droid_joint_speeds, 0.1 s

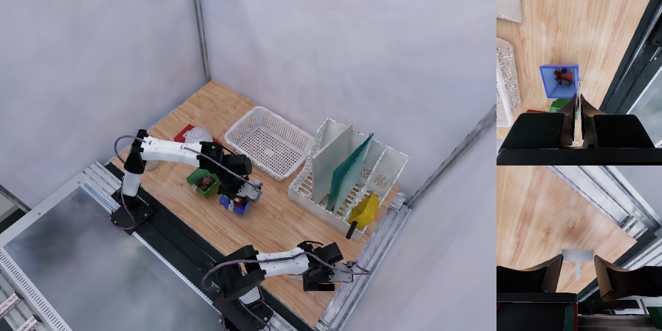R joints -31 76 42 -36 9 24, 204 -442 54, 20 -30 -93, -83 -55 0, 65. L joints -57 113 109 -64 7 20, 232 -59 172, 9 -37 -92, -98 -21 -1, 4. Camera -169 -454 1235, 43 35 -84, 63 -78 0

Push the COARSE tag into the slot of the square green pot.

[0.00, 0.00, 0.00, 0.00, 0.00, 0.00, 0.72, 0.00, -0.02, -0.02, 0.01, 0.00, 0.03, 1.00]
